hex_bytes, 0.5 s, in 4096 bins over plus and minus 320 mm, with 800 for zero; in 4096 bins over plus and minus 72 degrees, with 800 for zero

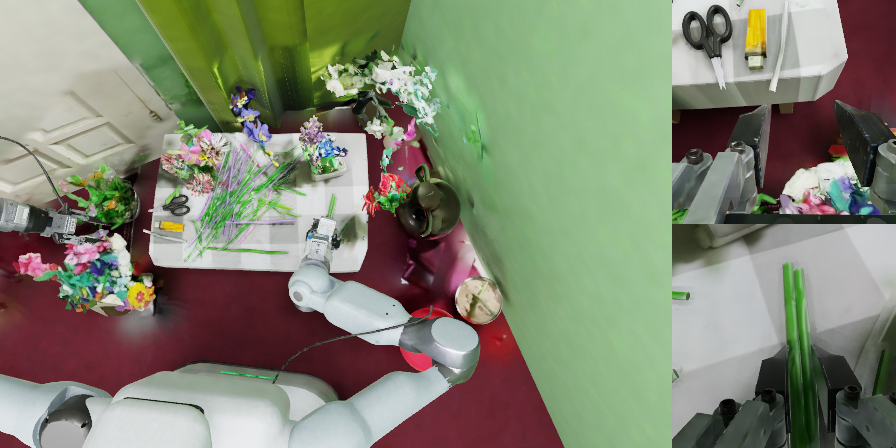R -18 1430 229, 15 74 65, 97 0 -23, 15. L -599 1329 177, 66 74 -8, -12 0 -99, 39. Camera 1441, 0 99 15, 100 0 0

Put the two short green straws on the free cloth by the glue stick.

89A7CC6DB8057FE7F9E628008008008008008009AF
